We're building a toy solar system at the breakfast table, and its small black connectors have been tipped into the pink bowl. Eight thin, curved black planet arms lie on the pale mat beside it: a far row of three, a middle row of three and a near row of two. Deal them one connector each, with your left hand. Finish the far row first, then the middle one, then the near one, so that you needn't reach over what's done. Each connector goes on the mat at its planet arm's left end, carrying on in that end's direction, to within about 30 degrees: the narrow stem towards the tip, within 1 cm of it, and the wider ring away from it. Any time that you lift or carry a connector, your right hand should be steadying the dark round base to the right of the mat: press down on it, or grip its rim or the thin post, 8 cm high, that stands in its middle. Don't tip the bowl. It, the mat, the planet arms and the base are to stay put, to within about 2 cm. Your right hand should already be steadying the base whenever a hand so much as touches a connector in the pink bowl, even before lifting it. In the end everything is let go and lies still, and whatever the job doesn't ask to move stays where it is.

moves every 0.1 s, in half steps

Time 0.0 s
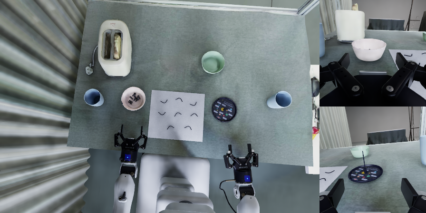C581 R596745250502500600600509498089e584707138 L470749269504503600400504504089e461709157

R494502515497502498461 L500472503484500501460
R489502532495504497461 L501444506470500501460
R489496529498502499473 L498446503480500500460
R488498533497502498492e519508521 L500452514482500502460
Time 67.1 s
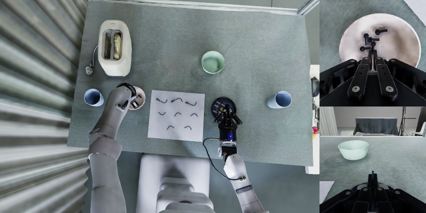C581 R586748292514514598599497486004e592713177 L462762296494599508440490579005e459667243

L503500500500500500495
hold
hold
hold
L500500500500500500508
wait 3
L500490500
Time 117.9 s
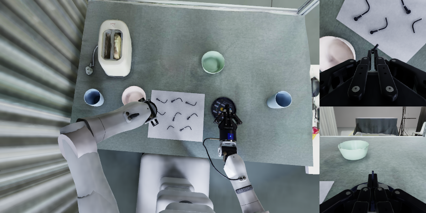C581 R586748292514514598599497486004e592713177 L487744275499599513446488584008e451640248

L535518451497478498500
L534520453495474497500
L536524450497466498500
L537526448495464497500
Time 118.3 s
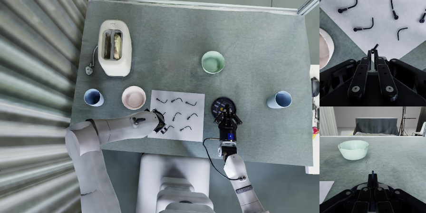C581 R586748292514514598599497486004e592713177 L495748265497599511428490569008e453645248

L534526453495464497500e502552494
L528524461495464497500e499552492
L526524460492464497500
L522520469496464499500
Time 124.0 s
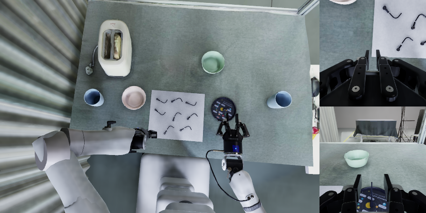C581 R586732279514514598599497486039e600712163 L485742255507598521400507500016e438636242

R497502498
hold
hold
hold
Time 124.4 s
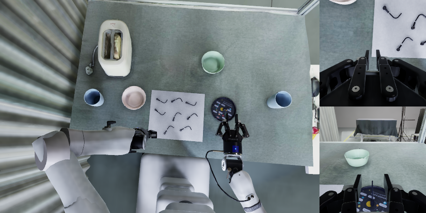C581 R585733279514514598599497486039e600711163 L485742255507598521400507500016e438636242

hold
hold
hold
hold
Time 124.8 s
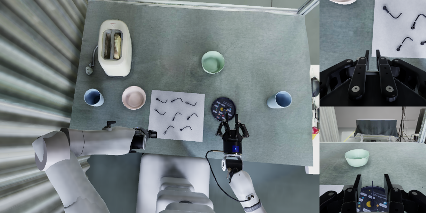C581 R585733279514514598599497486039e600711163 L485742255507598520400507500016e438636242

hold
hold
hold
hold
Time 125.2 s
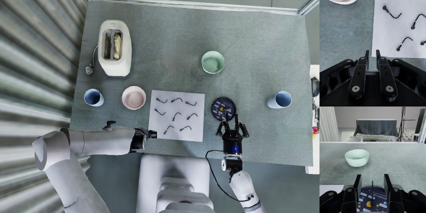C581 R585733279514514598599497486039e600711163 L485742255507598520400507500016e438636242

hold
hold
hold
hold
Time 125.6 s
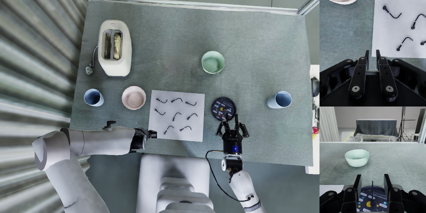C581 R585733279514514598599497486039e600711163 L485742255507598520400507500016e438636242

done
